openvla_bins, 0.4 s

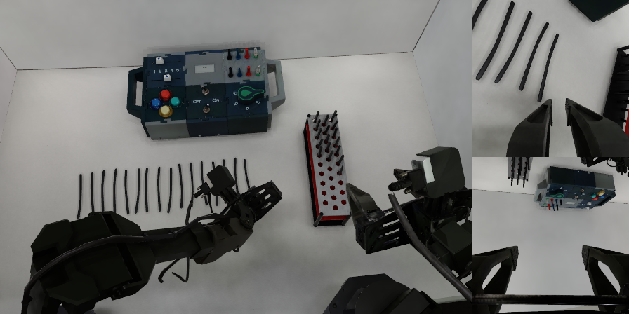R 200 39 582, -28 -44 85, -95 27 -18, 71. L 39 89 925, 17 -23 96, 79 -56 -27, 13. Camera 931, -2 -43 -90

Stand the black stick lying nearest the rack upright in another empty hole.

128 128 128 128 128 128 255 124 127 132 143 85 162 51
